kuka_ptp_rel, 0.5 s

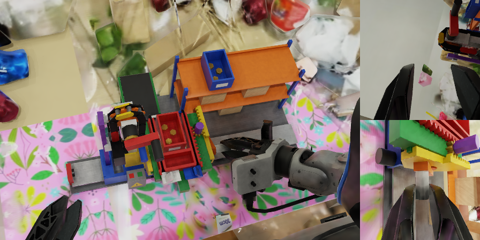R joints -43 -48 81 -25 2 35 -15, 243 -22 71, 61 54 -58, 71 -4 70, 13. L joints 30 67 13 13 66 -60 78, 168 238 215, 71 -66 24, 8 -26 -96, 39. Camera 20 194 715, 40 -21 -89, -28 -95 10

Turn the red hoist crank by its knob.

R: PTP_REL {A1 1.05, A2 3.43, A3 -1.81, A4 0.43, A5 -2.14, A6 2.87, A7 2.17}
R: GRIP(8.3)
L: PTP_REL {A1 -0.81, A2 -2.11, A3 2.55, A4 0.34, A5 1.60, A6 -2.49, A7 -1.40}
L: GRIP(40.2)
